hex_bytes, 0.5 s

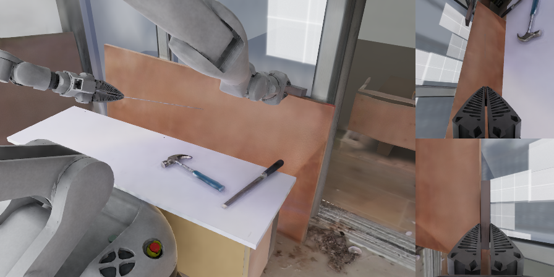R 264 468 1082, 50 38 78, 24 -93 29, 25. L -329 536 1174, 68 47 56, -15 84 -52, 2. Camera 747, 0 52 85, 100 0 0

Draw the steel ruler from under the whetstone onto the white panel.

78781C8D48216B27F7D14440B2952874176468EFFF
